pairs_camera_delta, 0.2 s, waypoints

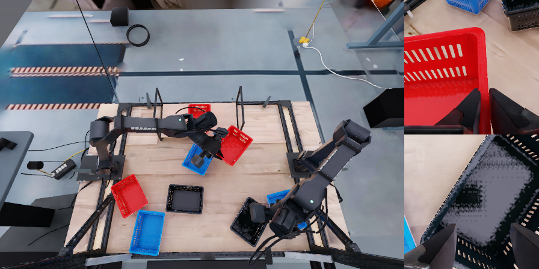R 248 322 724, -20 59 78, -98 -12 -17, 34. L 77 94 775, 67 63 39, -63 76 -14, 5. Camera 916, -1 -44 -90

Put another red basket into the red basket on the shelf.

R: position x=+0 y=-10 z=+7 rotation rx=+1.1 ry=-4.6 rz=-8.8 grip=+1 | L: position x=-20 y=-27 z=+9 rotation rx=+0.0 ry=-3.1 rz=-6.4 grip=-5
